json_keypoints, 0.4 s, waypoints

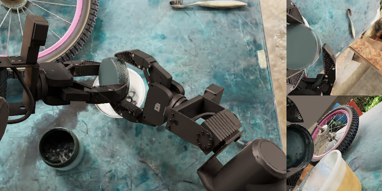R 417 15 151, 67 67 -31, -66 34 -67, 91. L 411 7 153, 9 -84 -53, -75 -41 52, 89. Camera 149 -30 871, 29 -1 -96, -18 -98 -4
{"right": {"points": [336.5, -65.1, 188.2, 453.6, -3.7, 187.8, 380.7, 34.5, 113.3]}, "left": {"points": [399.8, 108.2, 216.6, 370.3, -15.5, 181.7, 451.7, 29.3, 124.5]}}

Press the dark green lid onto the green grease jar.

{"right": {"points": [336.5, -65.1, 188.2, 452.1, -2.9, 186.2, 382.2, 33.7, 114.8]}, "left": {"points": [399.8, 108.2, 216.6, 372.9, -14.0, 179.8, 449.1, 27.9, 126.4]}}
